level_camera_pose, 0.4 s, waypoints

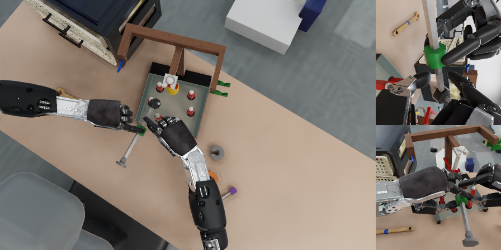R -96 902 217, -71 29 64, -17 -95 25, 24, tips 23 26 159, 9 59 150, -2 34 79, -16 33 80, -26 24 71. L -116 901 192, 83 53 -14, 50 -84 -20, 26, tips -23 23 161, -10 59 148, 2 34 81, 17 32 80, 27 23 72. Camera 1097, 1 97 23, 100 -1 0
R476725304429529564483405525024t500500500i500500500m500500500r500500500l500500500 L471725298583553486550416480026t500500500i500500500m500500500r500500500l500500500

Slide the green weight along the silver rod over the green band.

R476725305438563547449422536031 L471725298583553486550416480000
